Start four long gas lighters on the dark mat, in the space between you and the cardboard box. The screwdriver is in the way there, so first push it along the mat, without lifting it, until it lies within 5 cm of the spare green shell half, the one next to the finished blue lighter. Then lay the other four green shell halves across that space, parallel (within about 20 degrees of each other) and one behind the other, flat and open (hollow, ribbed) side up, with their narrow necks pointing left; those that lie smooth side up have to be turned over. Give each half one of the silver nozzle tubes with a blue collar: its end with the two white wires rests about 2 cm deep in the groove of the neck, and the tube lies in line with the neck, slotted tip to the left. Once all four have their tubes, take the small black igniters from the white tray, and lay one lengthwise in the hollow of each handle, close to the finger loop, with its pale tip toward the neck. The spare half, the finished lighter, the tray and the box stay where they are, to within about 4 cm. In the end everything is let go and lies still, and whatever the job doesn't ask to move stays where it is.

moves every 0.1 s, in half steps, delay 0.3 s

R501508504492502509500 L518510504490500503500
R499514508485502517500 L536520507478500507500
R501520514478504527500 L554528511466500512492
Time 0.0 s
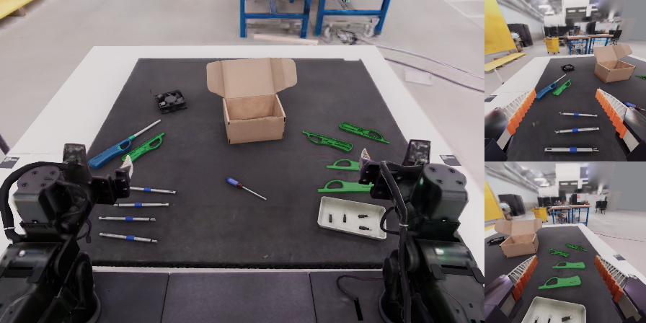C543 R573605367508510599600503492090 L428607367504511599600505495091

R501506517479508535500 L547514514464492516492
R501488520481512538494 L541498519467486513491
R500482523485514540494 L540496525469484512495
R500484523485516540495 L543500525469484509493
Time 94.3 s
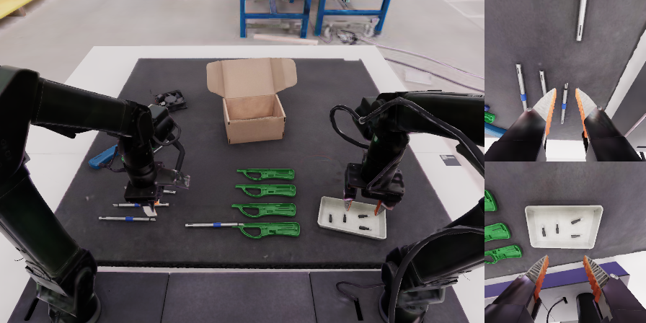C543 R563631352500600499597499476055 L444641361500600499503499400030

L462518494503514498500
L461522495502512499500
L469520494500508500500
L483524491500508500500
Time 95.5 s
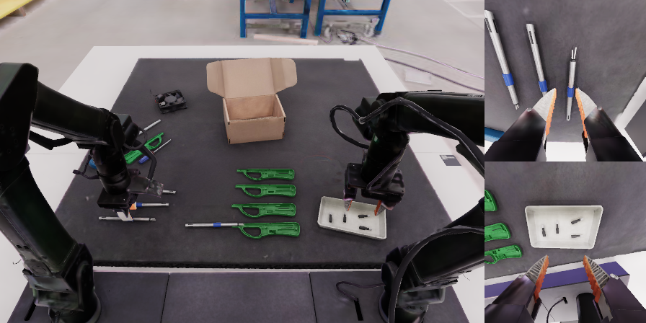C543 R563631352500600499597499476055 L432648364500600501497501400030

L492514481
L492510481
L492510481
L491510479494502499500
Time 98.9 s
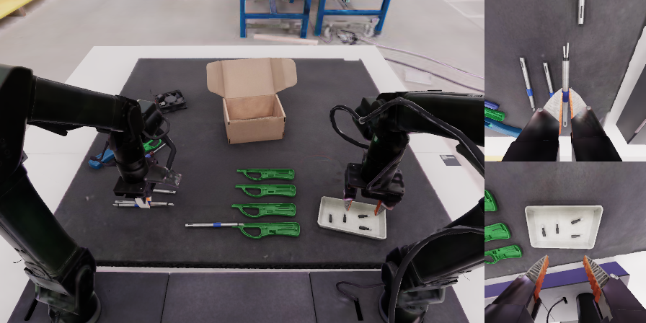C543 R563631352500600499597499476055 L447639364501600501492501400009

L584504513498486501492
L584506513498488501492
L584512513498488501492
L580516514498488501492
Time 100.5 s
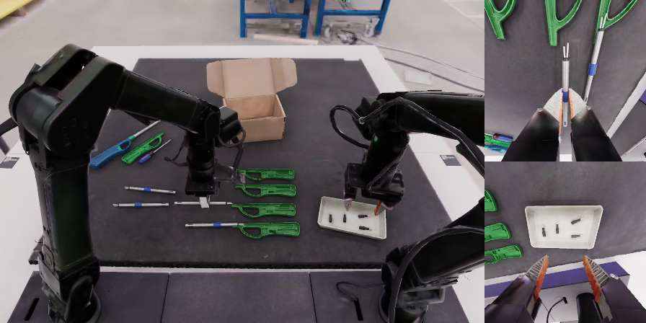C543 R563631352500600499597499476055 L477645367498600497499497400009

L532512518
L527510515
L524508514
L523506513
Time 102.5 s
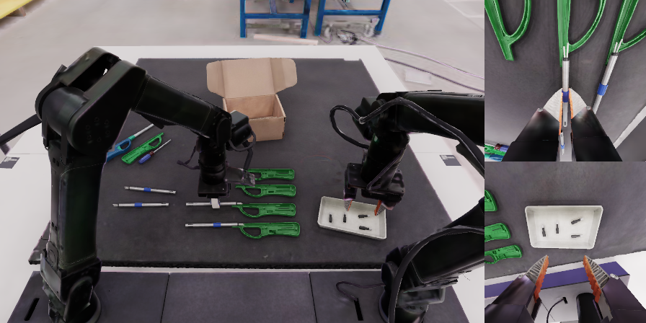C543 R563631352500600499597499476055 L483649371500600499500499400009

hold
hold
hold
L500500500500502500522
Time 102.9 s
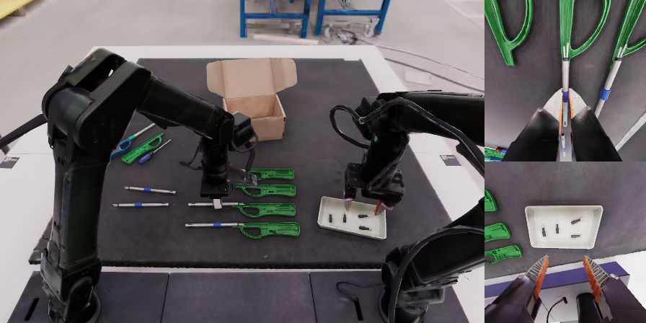C543 R563631352500600499597499476055 L484650371500600499499499400009

L500500500500502500522
L500500500500502500516
hold
hold
hold
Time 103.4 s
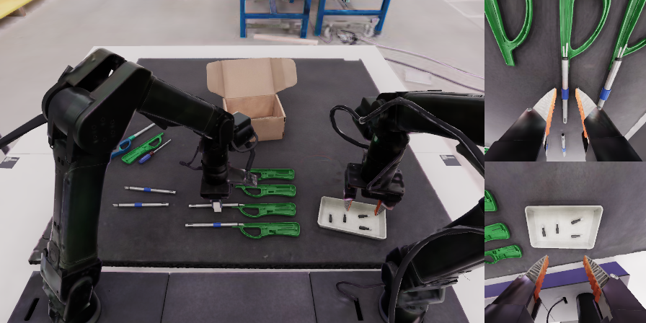C543 R563631352500600499597499476055 L484650371500600499499499400030

L500478503
L500458503
L493450501498482501500
L483450491497464502500
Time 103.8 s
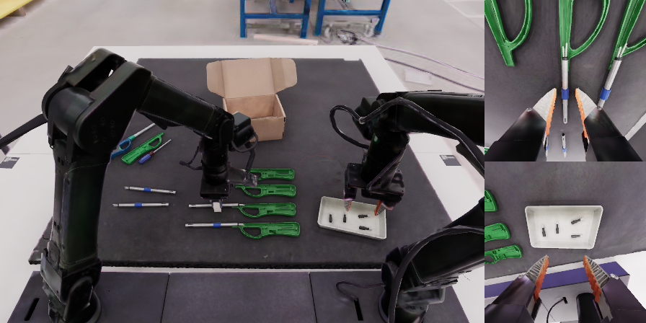C543 R563631352500600499597499476055 L484650371500600499498499400030

L468456485495450504500
L462454487497440502500
L459454489500436500500
L451460490500434500500
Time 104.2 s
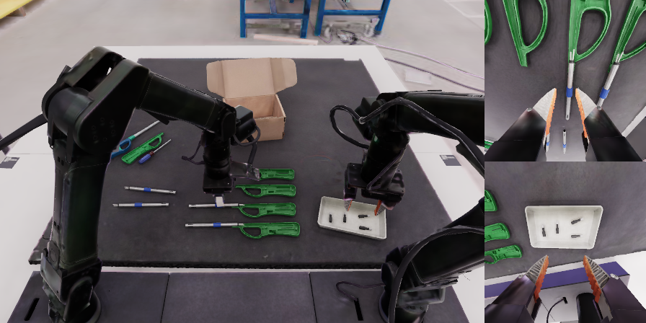C543 R563631352500600499597499476055 L485647372500600499507499400030

L446470487498432501500
L444478481495432504500
L444480481495432504500
L445480479497432502500
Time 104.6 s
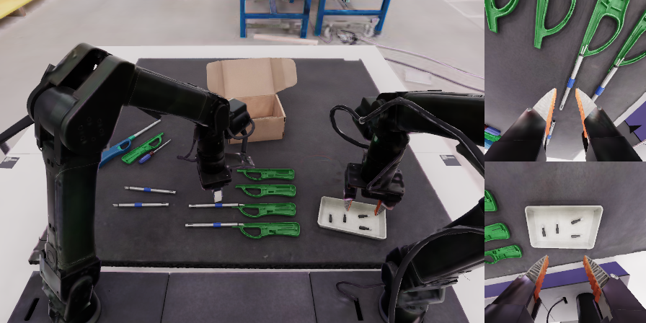C543 R563631352500600499597499476055 L481642373501600501534500406030

L445478482497432502500
L446478484497432502500
L448480485498432501500
L447482481497432502500
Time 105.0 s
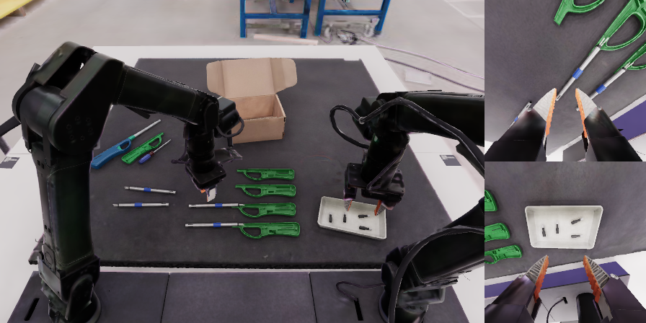C543 R563631352500600499597499476055 L476642373500600500560500420030

L445484479497432502500
L449482481498434501500
L448484480498434501500
L451484483498432501500
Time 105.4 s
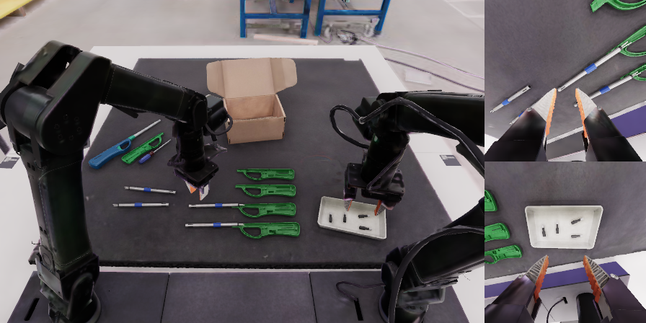C543 R563631352500600499597499476055 L470641373500600500581500441030

L452486484498432501500
L450486486498432501500
L451488483498434501500
L451486483500434500500
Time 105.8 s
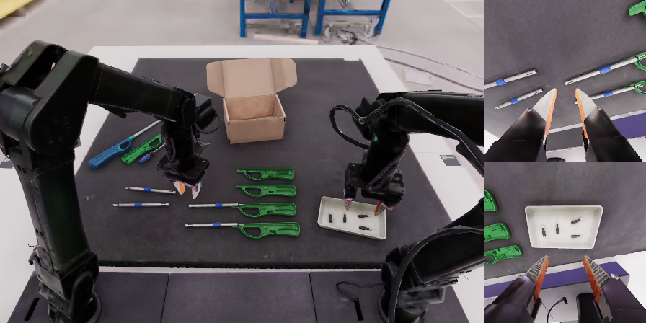C543 R563631352500600499597499476055 L465641373500600499594500467030

L454488483500434500500
L455488485500432500500
L456490486502432499500
L456490486502432499500
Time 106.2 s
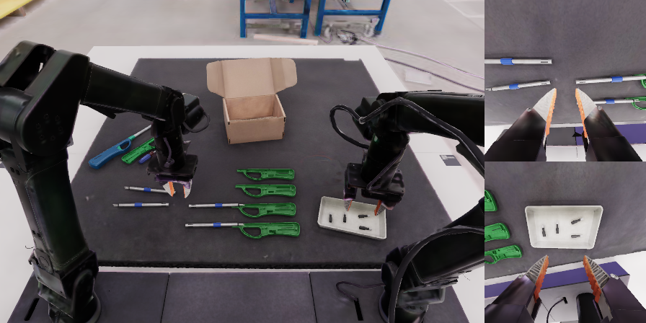C543 R563631352500600499597499476055 L459641372499600498600501495030

L456492486503432500500
L460492491503434500500
L461492490503434500500
L460494491504434499500
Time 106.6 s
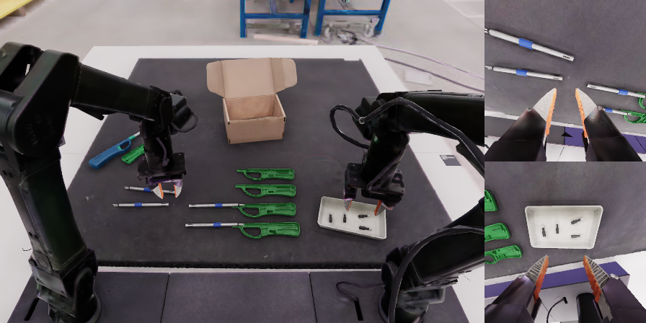C543 R563631352500600499597499476055 L453641372499600497597502525030

L459494489504432499500
L459494489504432499500
L461494493504432499500
L461496493504434499500
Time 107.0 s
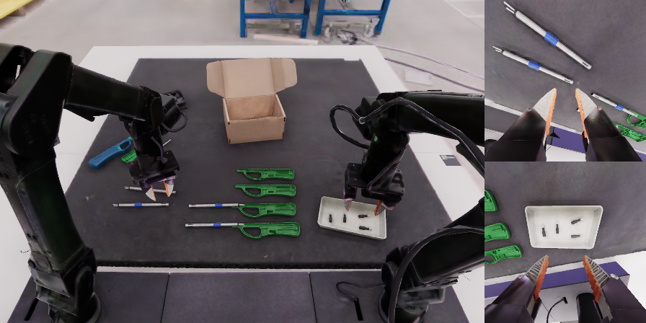C543 R563631352500600499597499476055 L448642372499600497586502552030

L463498491504434499500
L461498490504434499500
L463500491504434499500
L464502493504434499500
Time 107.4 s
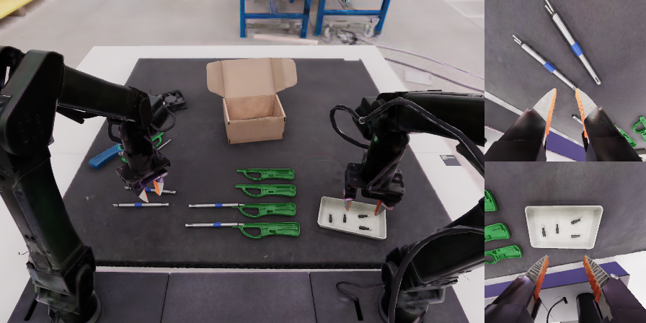C543 R563631352500600499597499476055 L442643372499600497567503574030

L467506493503434500500
L468510492503432500500
L473516491503432500500
L475522491500434500500
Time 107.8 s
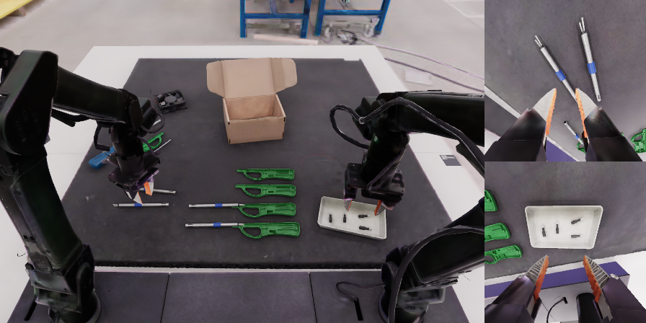C543 R563631352500600499597499476055 L437644372500600498543502590030

L481518489500450500500
L487522490497460500500
L489526486496466501500
L489530483494468499500
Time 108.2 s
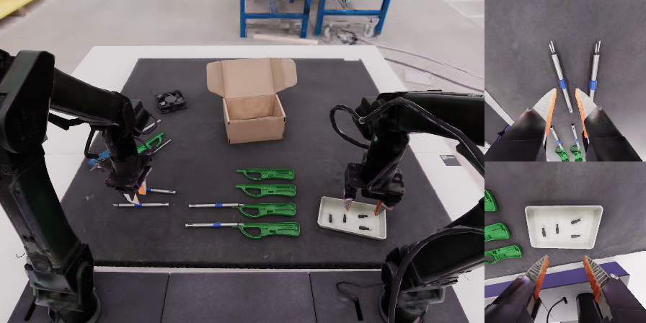C543 R563631352500600499597499476055 L435645374500600500516500599030

L489528483496476501500
L489528483496482501500
L492526483496486501500
L492522483496490501500
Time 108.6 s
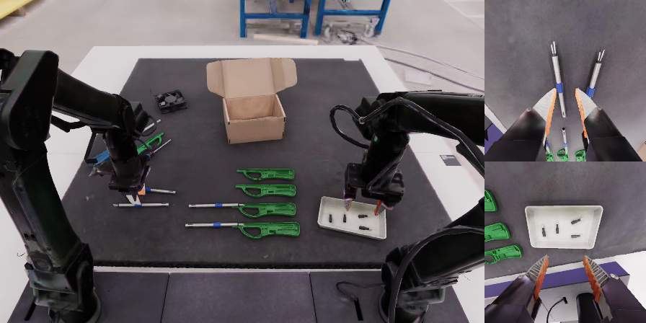C543 R563631352500600499597499476055 L434648374500600501505499600030

L491516482496490501500
L492512481494492499500
L493510478494492499500
L491510476493492501500
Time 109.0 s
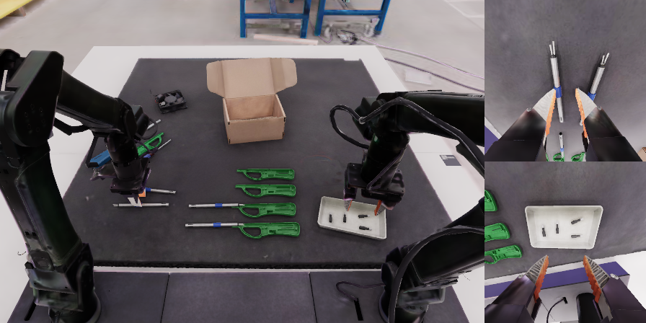C543 R563631352500600499597499476055 L434650375500600501503499600030

L491510476493492501500
L492508481494492499500
L496504488497494500500
L498502494
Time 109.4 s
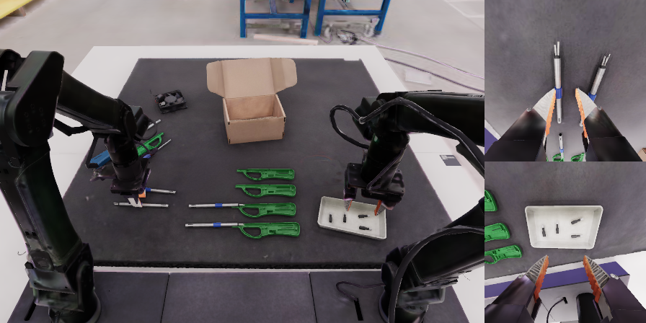C543 R563631352500600499597499476055 L434651374500600500502500600030

hold
hold
hold
L500498500500502500470
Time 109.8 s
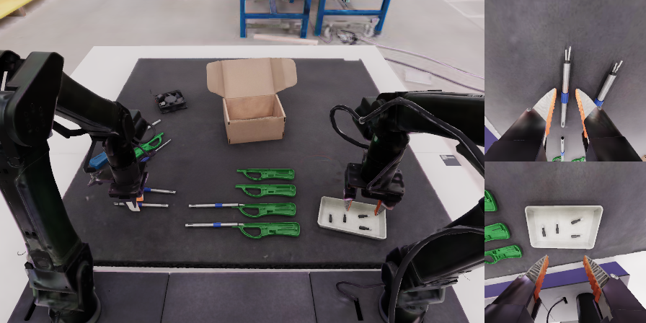C543 R563631352500600499597499476055 L433651372500600499499501600030

L500498500500502500470
L500498500500500500489
L500498500500500500492
L500498500500500500492
